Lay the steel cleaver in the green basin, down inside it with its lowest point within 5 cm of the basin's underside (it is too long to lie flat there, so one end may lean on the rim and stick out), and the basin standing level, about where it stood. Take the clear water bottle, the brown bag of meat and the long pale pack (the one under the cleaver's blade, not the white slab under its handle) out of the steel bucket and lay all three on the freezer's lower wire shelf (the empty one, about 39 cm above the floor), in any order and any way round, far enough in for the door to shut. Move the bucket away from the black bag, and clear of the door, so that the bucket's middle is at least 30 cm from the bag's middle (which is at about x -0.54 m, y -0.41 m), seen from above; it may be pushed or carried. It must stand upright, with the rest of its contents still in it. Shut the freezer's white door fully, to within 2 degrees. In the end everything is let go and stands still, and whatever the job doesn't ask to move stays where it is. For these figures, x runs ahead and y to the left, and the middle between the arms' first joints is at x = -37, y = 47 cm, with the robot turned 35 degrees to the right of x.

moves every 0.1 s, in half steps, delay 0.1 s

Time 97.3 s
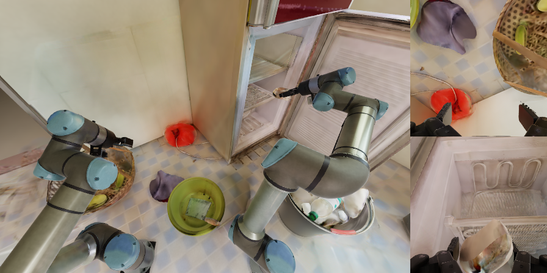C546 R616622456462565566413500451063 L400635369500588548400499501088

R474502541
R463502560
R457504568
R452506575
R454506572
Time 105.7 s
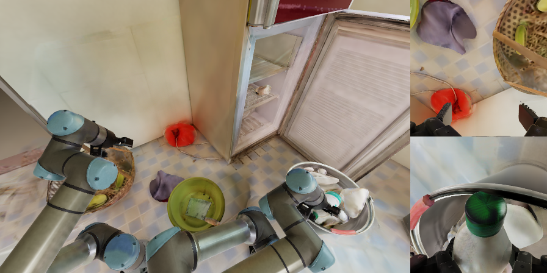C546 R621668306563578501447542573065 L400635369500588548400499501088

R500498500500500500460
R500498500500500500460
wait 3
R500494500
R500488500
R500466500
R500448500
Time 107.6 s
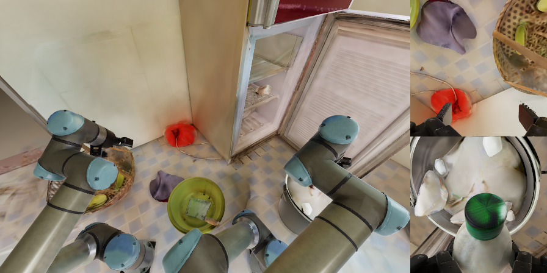C546 R616631338541588526415526546065 L400635369500588548400499501088

R474482648517450523490
R474488650519450523490
R474496652523450523490
R474496652527450521490
R474498652529450519490
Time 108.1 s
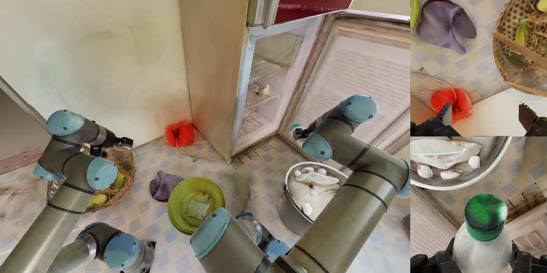C546 R610628372509586549401504511065 L400635369500588548400499501088

R474498652529452517490
R474498652529454515490
R472498652531456512490
R470498650531456510490
R466498648530458508490
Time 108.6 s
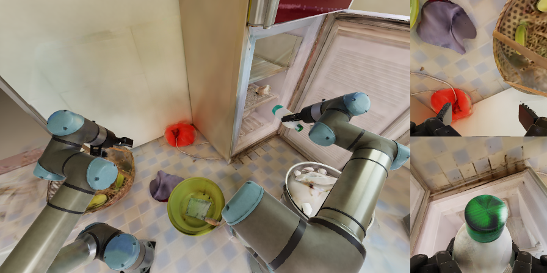C546 R604627406478572566404494474065 L400635369500588548400499501088

R457496640528462507490
R451496633528468505490
R450498611522476503490
R453500591516482501490
R465498558508490500490
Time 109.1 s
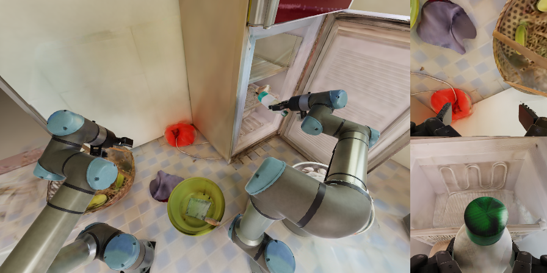C546 R595627436458557571414498450065 L400635369500588548400499501088

R474498539506494500490
R489498517
R494500508
hold
hold
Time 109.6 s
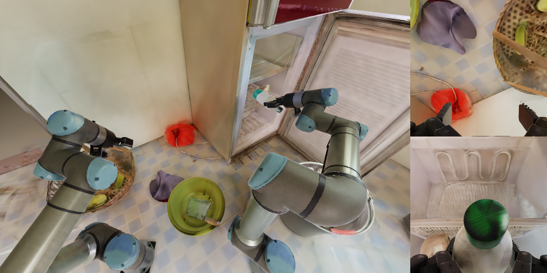C546 R591627442455554571415500447065 L400635369500588548400499501088

hold
hold
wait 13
R496500508
R491500516
R476502539502500502490
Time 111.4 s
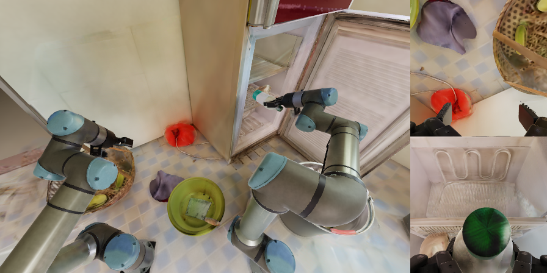C546 R590627443455554571416500446065 L400635369500588548400499501088

R467504554
R452504575502500502490
R448504583502500502490
R445508589
R446508587504500502490
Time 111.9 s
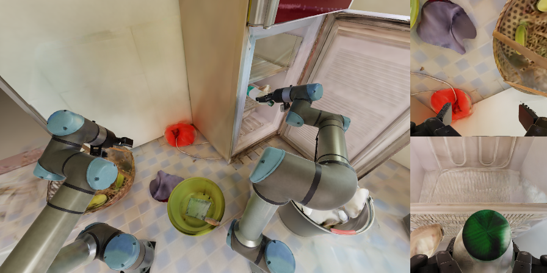C546 R581627457454552572416500446065 L400635369500588548400499501088

R452512577
R457516568502500502490
R471522550
R478524539
R487524523
